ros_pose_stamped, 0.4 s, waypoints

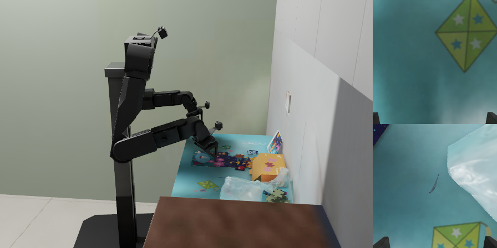R 417 -200 141, 45 21 -87, 42 -91 -1, 62. L 402 252 108, 41 -13 -90, -30 -95 0, 70. Base. Camera 235 -1660 811, 5 94 -34, 100 -5 0
right_pose: {position: {x: 0.4170, y: -0.1995, z: 0.1414}, orientation: {x: -0.945, y: -0.205, z: -0.249, w: 0.059}}
right_gripper: {position: 0.0621}
left_pose: {position: {x: 0.4025, y: 0.2521, z: 0.1075}, orientation: {x: 0.964, y: -0.149, z: 0.216, w: 0.032}}
left_gripper: {position: 0.0695}
base: {forward: 0.0000, left: 0.0000, turn_left: 0.000}

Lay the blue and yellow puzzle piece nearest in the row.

right_pose: {position: {x: 0.4173, y: -0.1996, z: 0.1416}, orientation: {x: -0.945, y: -0.203, z: -0.250, w: 0.056}}
right_gripper: {position: 0.0618}
left_pose: {position: {x: 0.4027, y: 0.2526, z: 0.1075}, orientation: {x: 0.964, y: -0.148, z: 0.217, w: 0.031}}
left_gripper: {position: 0.0690}
base: {forward: 0.0183, left: -0.0070, turn_left: 0.004}
